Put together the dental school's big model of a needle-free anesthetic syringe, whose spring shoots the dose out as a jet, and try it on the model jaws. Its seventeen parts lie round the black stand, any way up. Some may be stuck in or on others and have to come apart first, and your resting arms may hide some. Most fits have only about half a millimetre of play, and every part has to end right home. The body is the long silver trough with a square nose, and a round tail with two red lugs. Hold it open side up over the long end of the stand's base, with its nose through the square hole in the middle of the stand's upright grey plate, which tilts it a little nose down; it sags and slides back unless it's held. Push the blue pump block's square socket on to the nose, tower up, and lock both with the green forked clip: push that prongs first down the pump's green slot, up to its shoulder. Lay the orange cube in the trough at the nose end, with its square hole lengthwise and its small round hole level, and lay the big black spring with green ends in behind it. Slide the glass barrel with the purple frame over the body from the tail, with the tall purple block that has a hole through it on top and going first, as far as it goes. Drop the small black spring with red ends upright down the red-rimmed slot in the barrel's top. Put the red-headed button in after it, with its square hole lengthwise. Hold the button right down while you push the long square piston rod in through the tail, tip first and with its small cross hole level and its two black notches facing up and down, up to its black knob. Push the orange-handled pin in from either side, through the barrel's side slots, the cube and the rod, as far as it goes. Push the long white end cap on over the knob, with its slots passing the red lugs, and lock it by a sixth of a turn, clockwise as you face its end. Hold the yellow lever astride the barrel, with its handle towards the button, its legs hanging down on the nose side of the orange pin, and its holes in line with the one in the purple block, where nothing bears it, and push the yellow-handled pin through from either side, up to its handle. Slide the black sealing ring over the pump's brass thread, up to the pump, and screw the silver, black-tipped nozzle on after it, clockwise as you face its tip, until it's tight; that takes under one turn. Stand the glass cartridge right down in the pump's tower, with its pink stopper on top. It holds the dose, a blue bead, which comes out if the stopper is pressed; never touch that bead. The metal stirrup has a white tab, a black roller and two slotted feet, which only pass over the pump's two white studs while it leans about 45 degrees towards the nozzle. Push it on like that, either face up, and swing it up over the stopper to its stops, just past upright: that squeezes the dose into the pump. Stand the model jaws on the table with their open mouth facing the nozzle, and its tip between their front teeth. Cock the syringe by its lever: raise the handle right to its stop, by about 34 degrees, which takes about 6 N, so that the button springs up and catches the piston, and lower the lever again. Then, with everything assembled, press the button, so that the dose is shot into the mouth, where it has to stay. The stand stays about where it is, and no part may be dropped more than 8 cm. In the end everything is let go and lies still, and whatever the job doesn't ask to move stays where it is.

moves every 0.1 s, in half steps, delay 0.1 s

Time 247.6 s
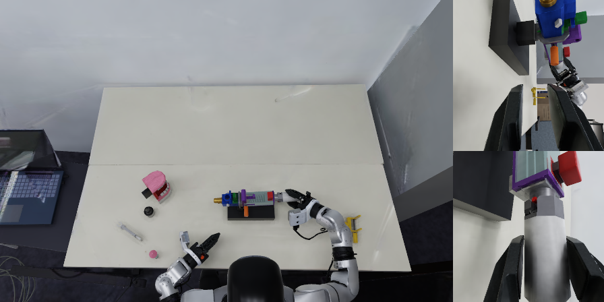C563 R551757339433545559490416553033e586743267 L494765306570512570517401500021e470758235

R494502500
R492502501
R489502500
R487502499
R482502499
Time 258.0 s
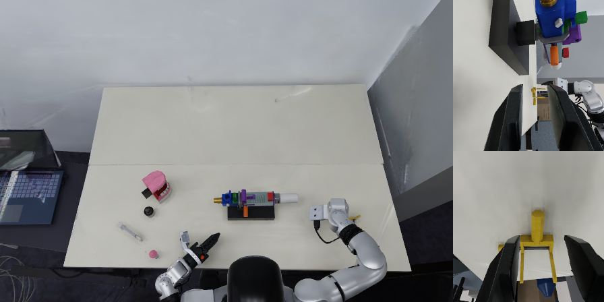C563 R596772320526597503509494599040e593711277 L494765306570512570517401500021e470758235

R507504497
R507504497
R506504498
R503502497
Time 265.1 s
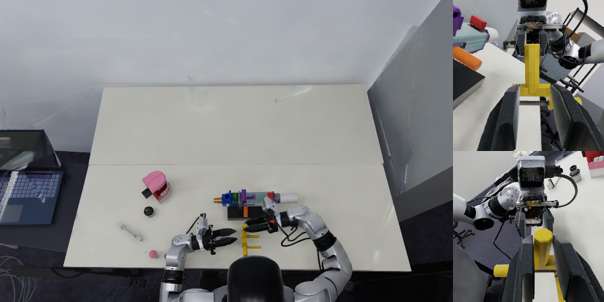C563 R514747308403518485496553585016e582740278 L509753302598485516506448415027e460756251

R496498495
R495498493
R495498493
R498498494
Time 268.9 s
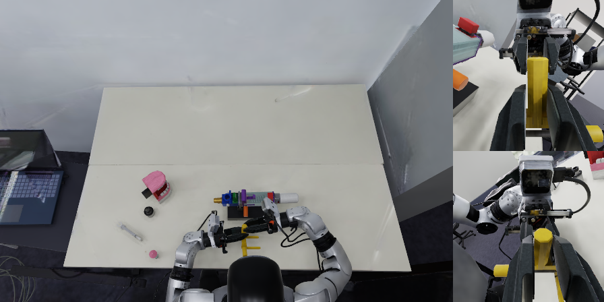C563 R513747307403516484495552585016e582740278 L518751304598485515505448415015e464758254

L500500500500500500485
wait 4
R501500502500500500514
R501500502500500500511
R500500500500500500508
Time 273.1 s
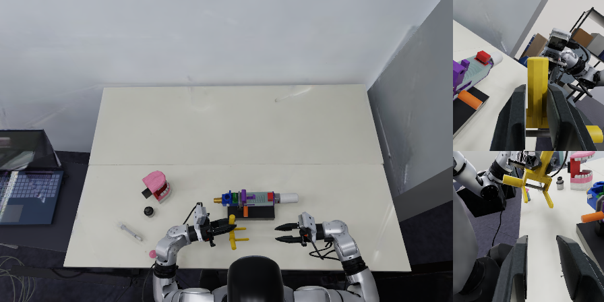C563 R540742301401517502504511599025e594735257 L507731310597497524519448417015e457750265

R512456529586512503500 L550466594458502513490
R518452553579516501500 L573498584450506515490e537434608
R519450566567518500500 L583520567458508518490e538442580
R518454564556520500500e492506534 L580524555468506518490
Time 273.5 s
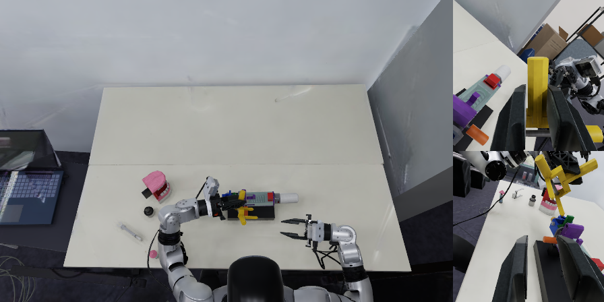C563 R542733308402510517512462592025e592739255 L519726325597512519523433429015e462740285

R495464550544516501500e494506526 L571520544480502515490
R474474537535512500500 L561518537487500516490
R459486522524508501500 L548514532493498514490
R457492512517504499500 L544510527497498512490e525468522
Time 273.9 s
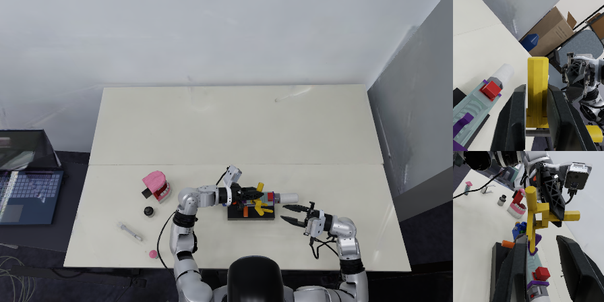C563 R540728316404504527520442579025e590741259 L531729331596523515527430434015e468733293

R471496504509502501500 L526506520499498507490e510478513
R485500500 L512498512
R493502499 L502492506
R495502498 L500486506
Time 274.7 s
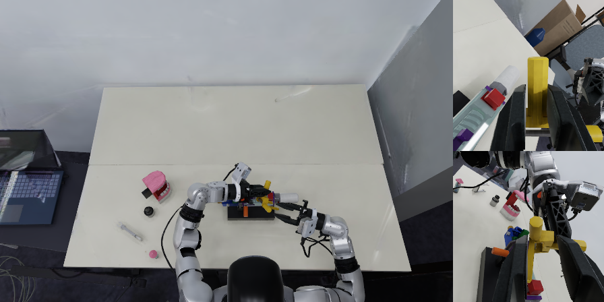C563 R536727317404503528520438576025e589742260 L534731333595527515530430435016e470731295

L499494503
hold
hold
hold
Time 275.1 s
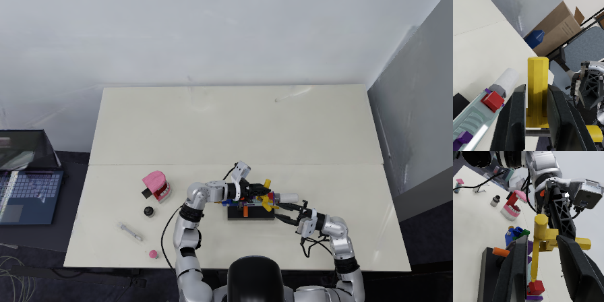C563 R536727317404503528520439576025e589742260 L534730333595527515530430435016e470730295

hold
R489500505
R476502510500502500500
R479500507
R479500507
R479498507
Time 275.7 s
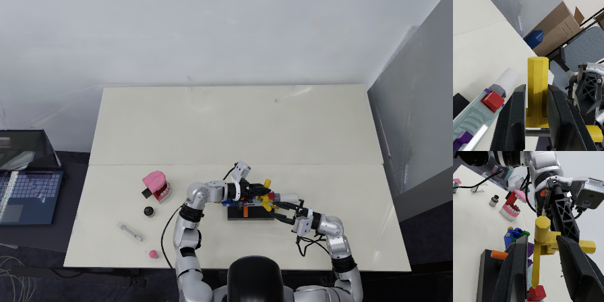C563 R533728318404503529521439576025e588743262 L534730333595527515530430435016e470730295

R477498508
R484500504
R486500504
R486498504
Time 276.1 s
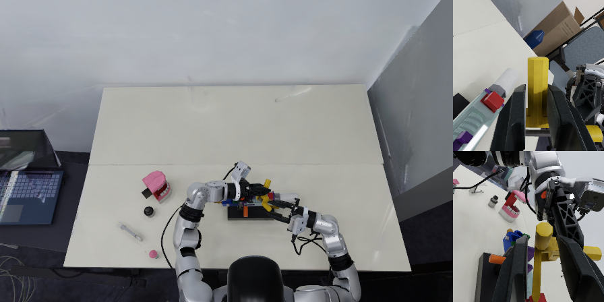C563 R530728319404503529521439577025e587743263 L534730333595527515530430435016e470730295

R482496503
R482496503
R486496504
R493496503
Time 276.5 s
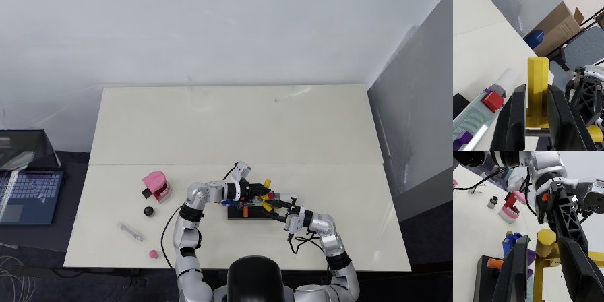C563 R528728319404503529521439576025e586744264 L534730333595527515530430435016e470730295

R496496502
hold
hold
hold
hold
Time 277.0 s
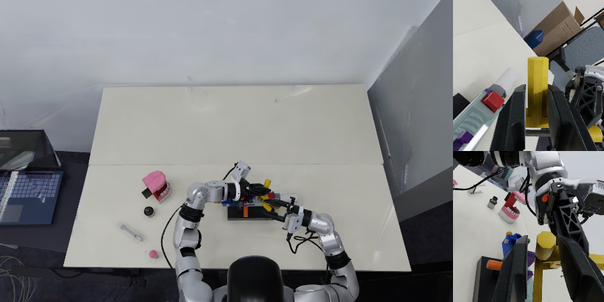C563 R527728320404503529521439576025e586744265 L534730333595527515530430435016e470730295

hold
hold
hold
R500500500498502501474
R500500500498502501474
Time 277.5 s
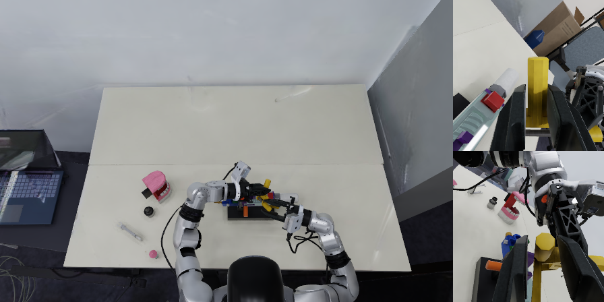C563 R527728320404503529521439576014e586744265 L534730333595527515530430435016e470730295

R499500498500500500487
R502502499500500500487
R502502499500500500487
hold
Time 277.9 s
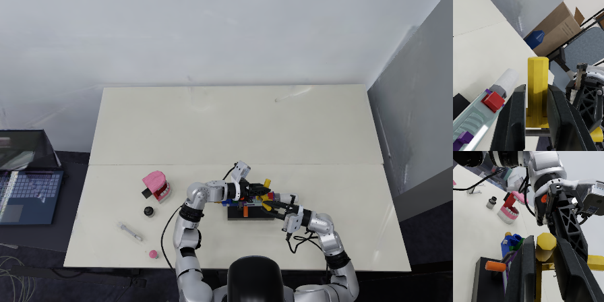C563 R527728320405503530522439576014e586744265 L534730333595527515530430435016e470730295

hold
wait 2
R504490490
R509478479
R512470471
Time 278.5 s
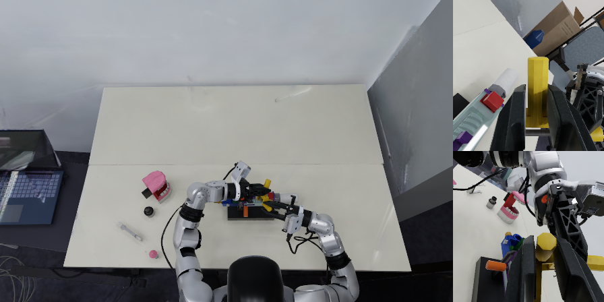C563 R528727318405504530521438576014e587743264 L534730333595526514529430435016e470730295

R512466471
R512464471
R511464469
R513464469
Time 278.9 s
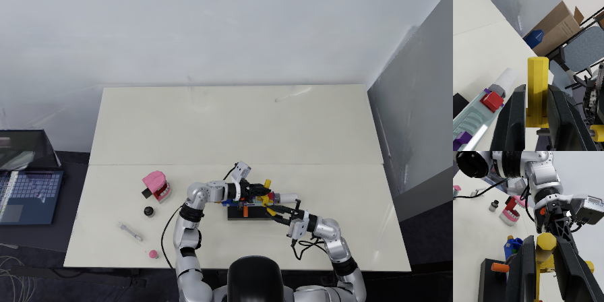C563 R530721313405504530521439576014e590740261 L534730333595527515530430435016e470730295

R513464469
R509476479
R502486488
R500494496
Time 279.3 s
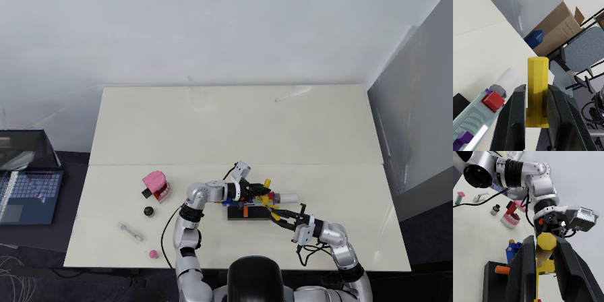C563 R532717310405504530522438576014e592738258 L534730333595527515530430435016e470730295

hold
hold
hold
hold
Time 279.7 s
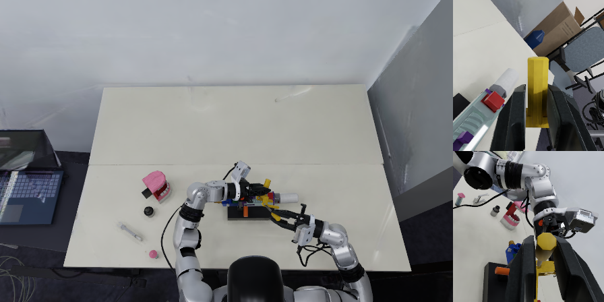C563 R532717309405503530522439576014e592738258 L534730333595527515530430435016e470730295

hold
hold
R505492487 L491488493505506507490
R511482474498500501490 L482476488509512516490
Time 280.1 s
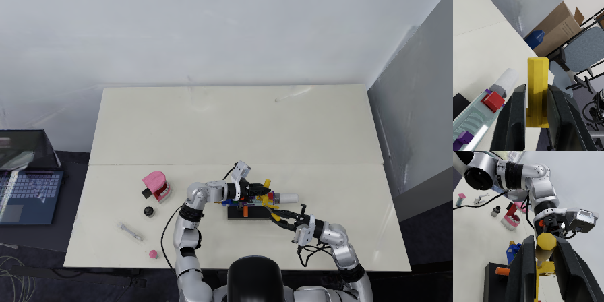C563 R532717309405503530522439576014e592738256 L534729333595527515530431434016e470727296

R519504464493492503490 L474476485515520531490
R525532461488486507490 L476486484519526540490
R533568480491488508490 L476502489524534551490
R535592496493490505490 L480512493527538558490
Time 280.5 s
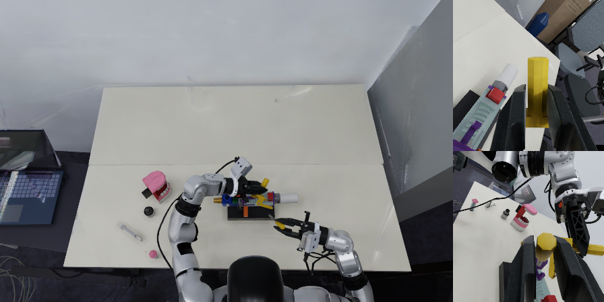C563 R536720303403501524520446582014e590741251 L530723330590544505530448420016e470715297

R531602511500502500490 L476528504529538568490
R528602514504512500490 L475528508533538568490
R515586515506512500490 L469526513532536567490
R504574516504508498490 L469522513530536566490
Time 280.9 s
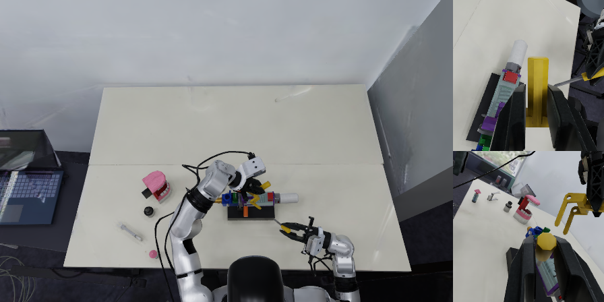C563 R542737305404498530526445580014e584748247 L528724329567574497521477405016e476699297

R495560513 L465524521525530559490
R492552512 L467528525523528553490
R492532506e499502509 L473544529518520542490
R492518501e508494503 L482554529517518534490
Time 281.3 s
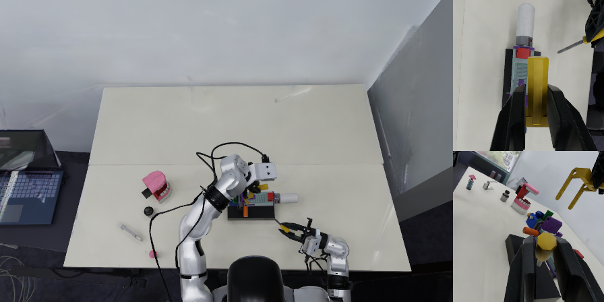C563 R542745308405498531527445579014e580751248 L525728332541591498505495400016e483695297

R493506499 L491550521511510521490
R495502498 L492542517507500510490e503508503
R495500498 L492524512503496503490e498500501
R495500498 L495514504
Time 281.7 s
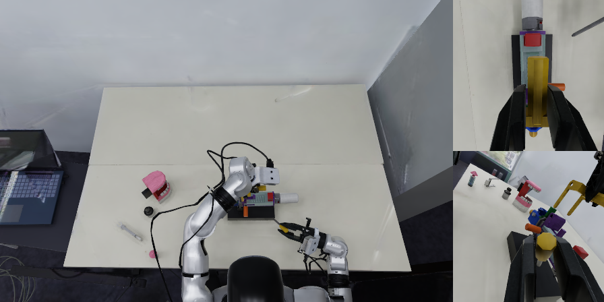C563 R541746308405499531526445579014e581750248 L524735334532595499500499400016e486696297

R497500497 L494502507
L494498507
L494496507
L492496508
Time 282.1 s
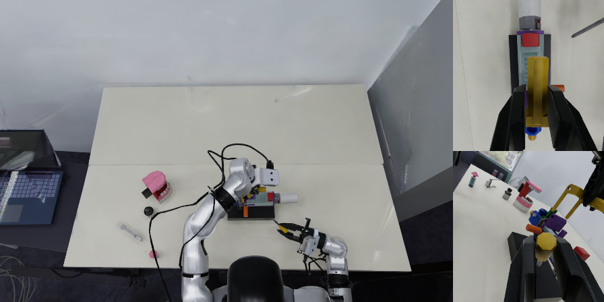C563 R541746308405499530526445579014e581750248 L524736334533595499499499400016e486696297

L494498507
L496498506
hold
hold
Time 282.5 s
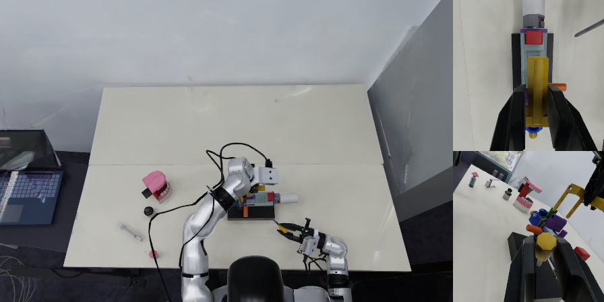C563 R541746308405499530526445579014e581750248 L524735335533594500502500400016e485696297

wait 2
L501506497
L501510497499500503490
L501510497
L499510503
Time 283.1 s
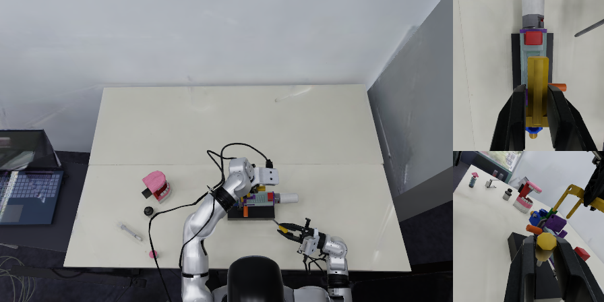C563 R541746308405499530526445579014e581750248 L524736334532595500501500400016e486696297

L499510503
L498512501
L500512500
L500514500
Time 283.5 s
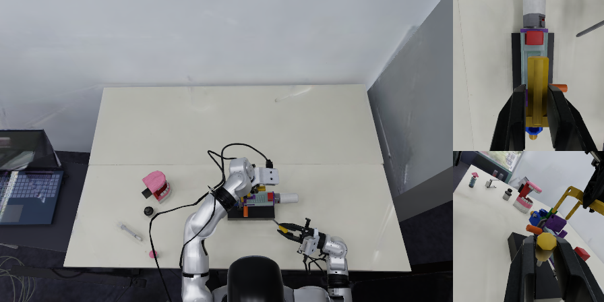C563 R541746308405499530526445579014e581750248 L524737334532595500501500400016e486697297

L500518500
L500520500
L501518497
L502518499
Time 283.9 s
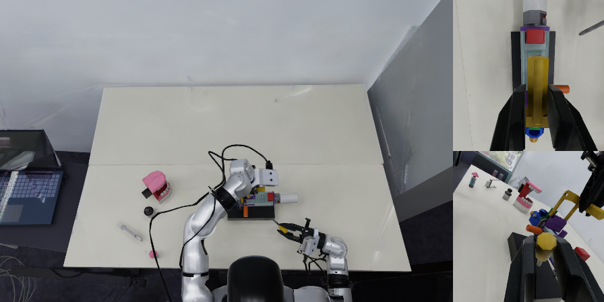C563 R541746308405499530526445579014e581750248 L524739334531595500501500400016e486698298

L502518499
L502518499e497498499
L504518498e497498499
L502518499
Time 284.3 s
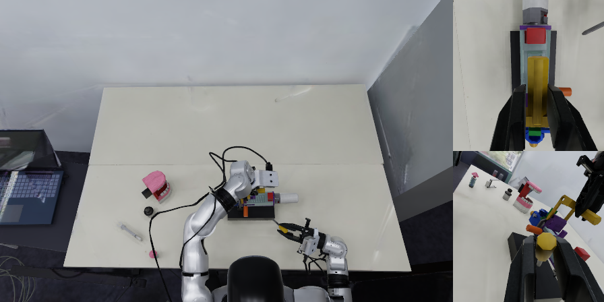C563 R541746308405499530526445579014e581750248 L524742334531595500501500400016e485699298

L502516499
L500518500
L502520499
L502520499
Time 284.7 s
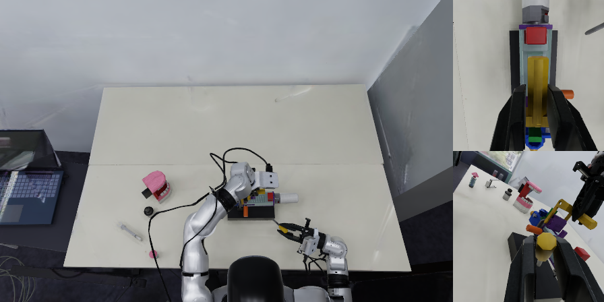C563 R541746308405499530526445579014e581750248 L524745334531595500501500400016e485699298

L502520499
L502520499
L502518499
L504518498
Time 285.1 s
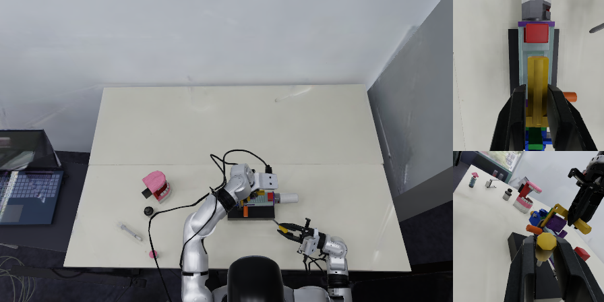C563 R541746308405499530526445579014e581750248 L524747335531595500502500400016e485701299

L504520498
L504518498
L504516498
L504514498
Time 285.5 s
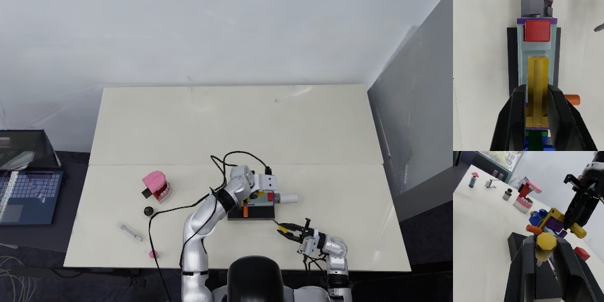C563 R541746308405499530526445579014e581750248 L524750334531595500502500400016e485702299

L506512498
L504508498
L504504498
L504504498
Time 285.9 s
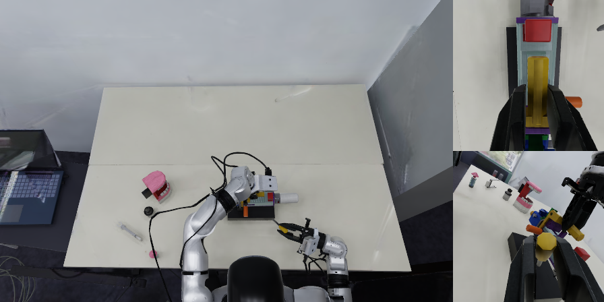C563 R541746308405499530526445579014e581750248 L525751334531595500502500400016e485702299

L504504498
L504504498
hold
hold
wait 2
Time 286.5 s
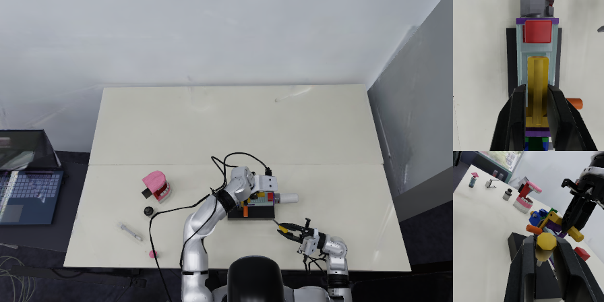C563 R541746308405499530526445579014e582750248 L525751334531595500501500400016e485703299

hold
R486490504502502490490 L504502498
R472480505505504481490 L506504500
R456470510519508468490 L504502500
R449464513532512463490
R442482516546514455490
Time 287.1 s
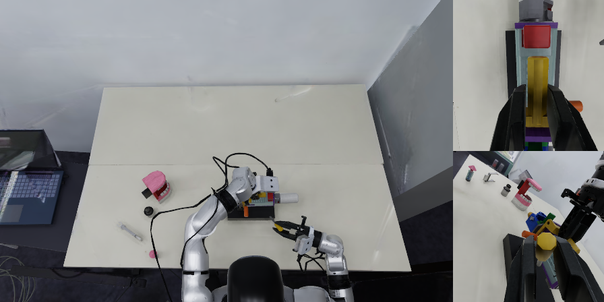C563 R535741309406508534520434572014e582749248 L526752334531595500501500400016e486703299

R435500516554516447490
R440518512556514452490
R447522507555510461490
R453526502551504472490
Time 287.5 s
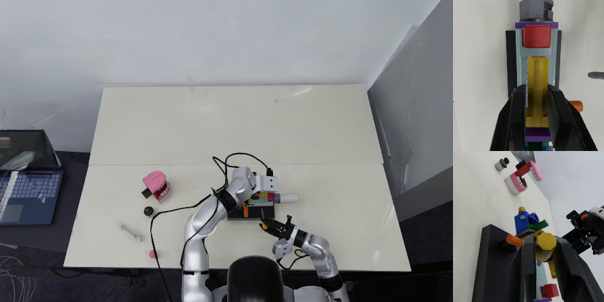C563 R524741311413519546505412546014e580751250 L526752334532595500501500400016e486703299

R455528497547500478490
R456530495545498483490
R458534494544496486490
R457534490543492488490
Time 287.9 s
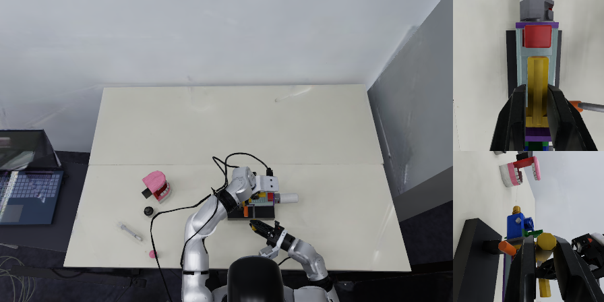C563 R517745310415513551497402519014e575754248 L526752334532595500501500400016e486703299

R458534487542490491490
R470526500527492493490
R482520514515496494490
R490508513506498498490
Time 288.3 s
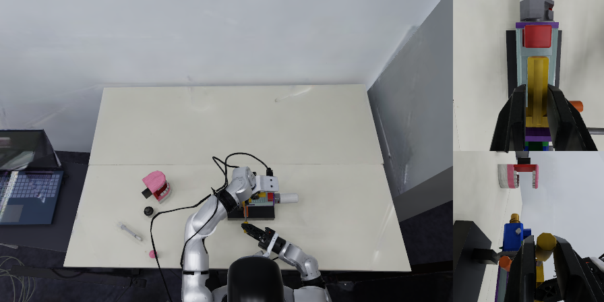C563 R512749311413507549492400500014e571756248 L526752334532595500501500400016e486703299

R494504507
R496502500
R496502500
R496500500
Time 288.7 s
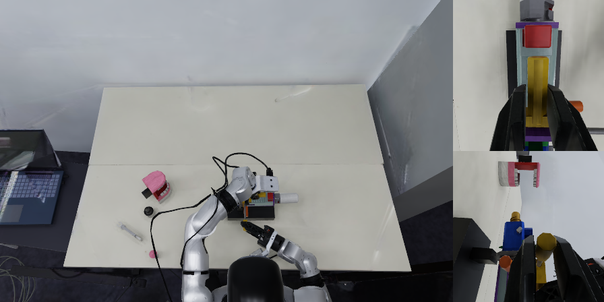C563 R512749311413507549492400500014e571756249 L526752334532595500501500400016e486703299

R496500500
hold
hold
hold
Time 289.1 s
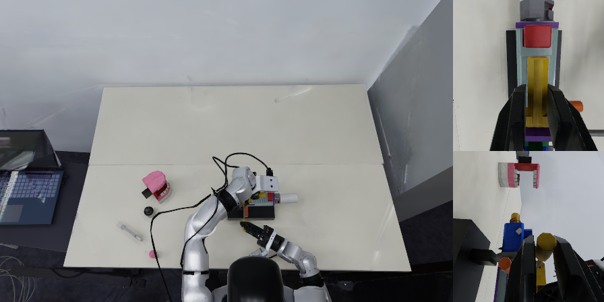C563 R511749311413507549492400500014e571756250 L526752334532595500501500400016e486703299

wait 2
R502500504
R501500508
R502500510
R502500510
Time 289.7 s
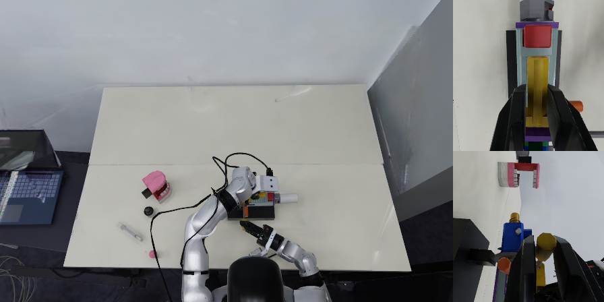C563 R511749312413507549492400499014e571756251 L526752334532595500501500400016e486703299

R503500507
R503498507
R504498509
R505498511
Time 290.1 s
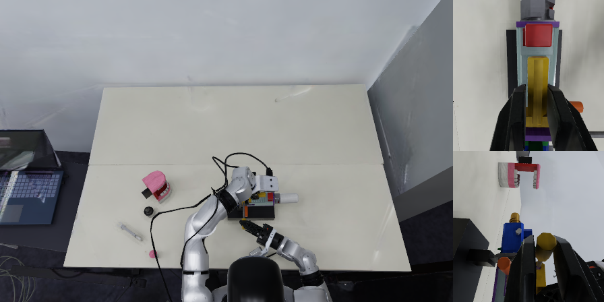C563 R511749312412507548492400499014e571756252 L526752335531595500502500400016e486703299

R504498514
R504498516
R504498509
R504498509
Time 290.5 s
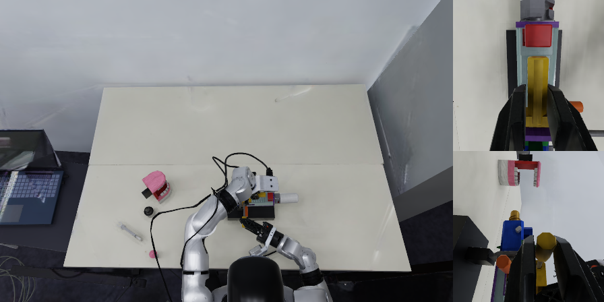C563 R511749314413507548491400499014e571756253 L526752334532595500502500400016e486703299

R503498512
R503498516
R504498514
R504498514
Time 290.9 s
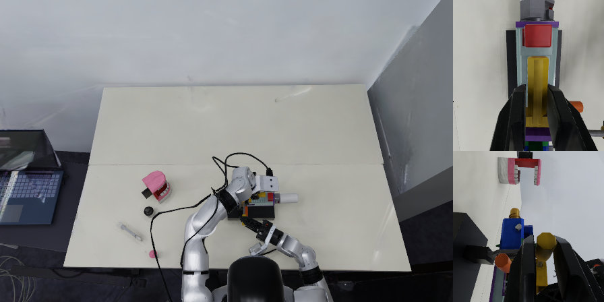C563 R511749316413507549491400499014e571756255 L526752334532595500501500400016e486703299

R504498516
R504498516
R504498516
R503498516
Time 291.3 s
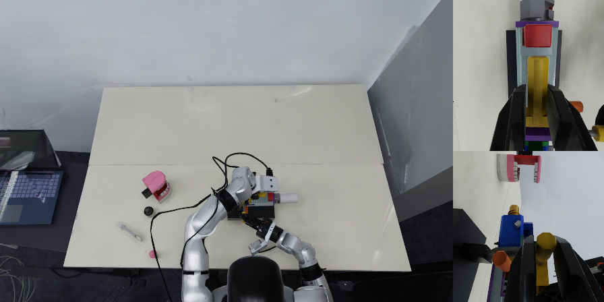C563 R511749318413507549491400499014e571756257 L526752334532595500501500400016e486703299

R504498516
R504498516
R503498518
R503498516
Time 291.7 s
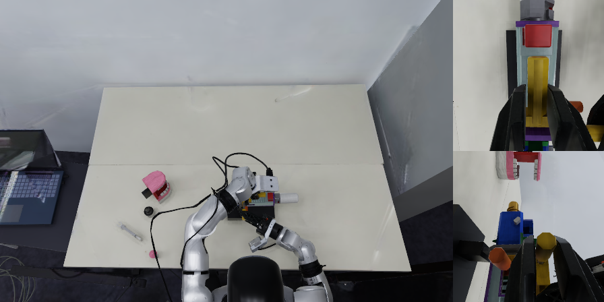C563 R511749321413507549491400499014e571756259 L526752334531595500502500400016e486703299

R503498516
R503498516
R504500516
R500500500500500500490
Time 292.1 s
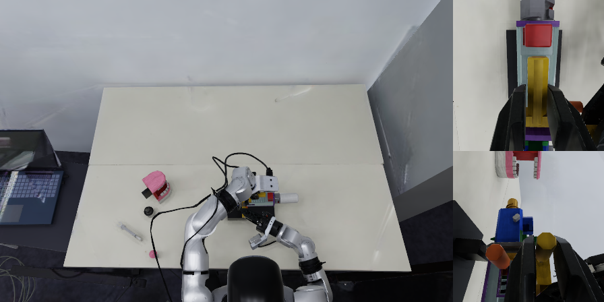C563 R511749322413507548492400499014e571755261 L526752334531595500502500400016e486703299

R500500500
hold
hold
hold
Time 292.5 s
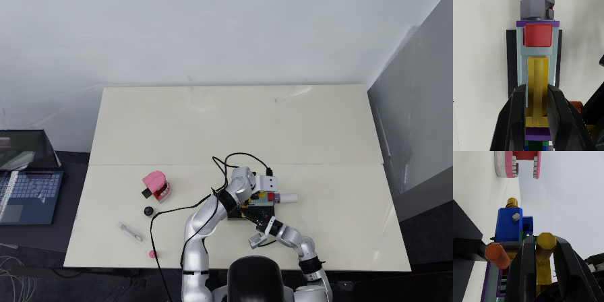C563 R511749323413507548492400499014e571755261 L526752334531595500502500400016e486703299

R503500503
R507498506
R508498508
R507498510
R507496512
R507496512
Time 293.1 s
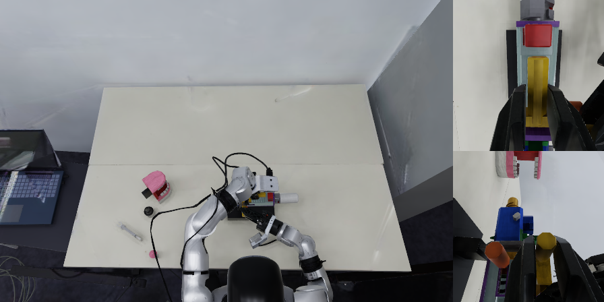C563 R511749323412507547491400499014e571755262 L526752334531595500502500400016e486703299

R507496512
R507498510
R505496513
R506496515
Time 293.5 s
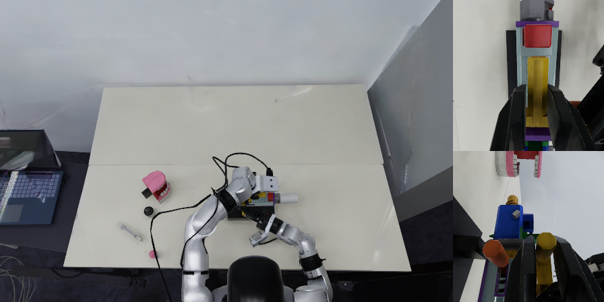C563 R511749324412507547491400499014e571755263 L526752334532595500501500400016e486703299

R505496517
R505498517
R506498515
R507498510
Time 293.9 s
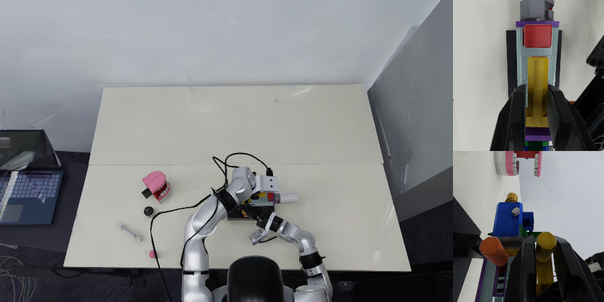C563 R511749326412507547491400499014e571754265 L526752334532595500501500400016e486703299

R506498508
R506496508
R506498508
R506498508
R506496508
R506496508
R504498505501502502514 L500500500500500500514
R501498502500500500508 L500500500500500500508
R501498502500500500505 L500500500500500500505
